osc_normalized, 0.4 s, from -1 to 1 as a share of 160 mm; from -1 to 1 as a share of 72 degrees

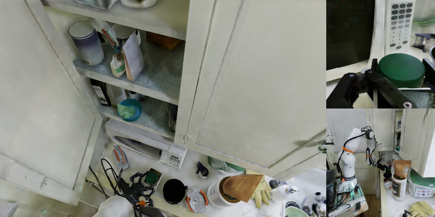R 511 31 113, 59 -78 -22, -80 -60 0, 65. Camera 245 9 1252, 51 -6 -85, -11 -99 1

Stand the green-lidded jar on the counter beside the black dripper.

[0.000, -0.003, 0.000, 0.003, -0.004, -0.003, 0.42]
